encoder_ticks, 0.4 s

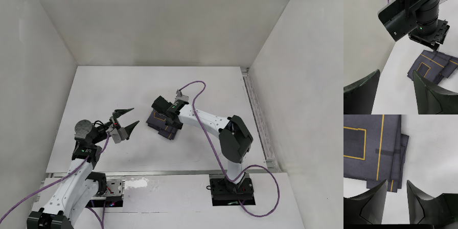R joints 49 108 85 -54 30 66, 298 -47 104, 49 -18 -85, -34 -94 0, 32. L joints -10 42 22 26 55 38, 247 137 269, 44 -90 3, -65 -35 -68, 54. Camera -133 8 955, 49 -4 -87, -3 -100 3
2611,3279,3014,1436,2389,2799,32,1931,2528,2301,2342,2672,2482,54

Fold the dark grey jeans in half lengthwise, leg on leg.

2617,3296,2986,1473,2422,2817,31,1931,2529,2302,2334,2669,2484,55
